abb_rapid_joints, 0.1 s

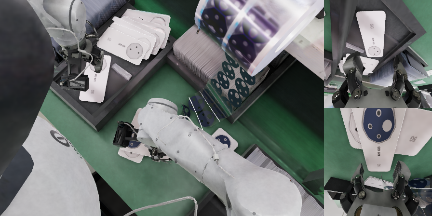R joints -4 -77 -34 -93 -35 -26 54, 299 -33 17, 0 0 -100, 86 52 0, 89. L joints -31 -41 63 -115 85 -40 -7, 305 284 109, 0 0 -100, -62 79 0, 82. Camera 159 -178 965, 23 22 -95, 70 -71 0
T_ROB_R: MoveAbsJ [-3.7,-77.0,-33.7,-92.6,-35.2,-25.7,53.9], vmax, fine, tool0;
T_ROB_R: g_MoveTo 89.1;
T_ROB_L: MoveAbsJ [-30.5,-41.3,62.6,-115.4,85.3,-40.2,-7.2], vmax, fine, tool0;
T_ROB_L: g_MoveTo 81.8;

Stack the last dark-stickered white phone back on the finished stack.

T_ROB_R: MoveAbsJ [-4.1,-77.3,-33.9,-92.0,-35.6,-25.9,53.4], vmax, fine, tool0;
T_ROB_R: g_MoveTo 87.5;
T_ROB_L: g_MoveTo 82.3;
